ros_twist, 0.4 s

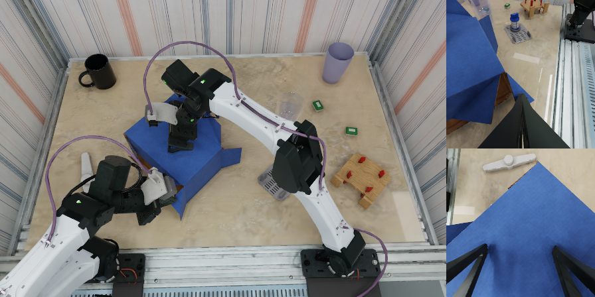R 317 131 159, -2 50 -87, 100 3 0, 90. L 144 128 127, 23 -74 -63, -95 -31 2, 0. Camera -169 -2 936, 50 0 -87, -2 -100 -1

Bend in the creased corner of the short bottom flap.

right_twist: {linear: {x: 0.000, y: 0.000, z: 0.000}, angular: {x: 0.00, y: 0.00, z: 0.00}}
right_gripper: {position: 0.091}
left_twist: {linear: {x: 0.016, y: 0.010, z: -0.030}, angular: {x: 0.06, y: 0.02, z: 0.04}}
left_gripper: {position: 0.000}
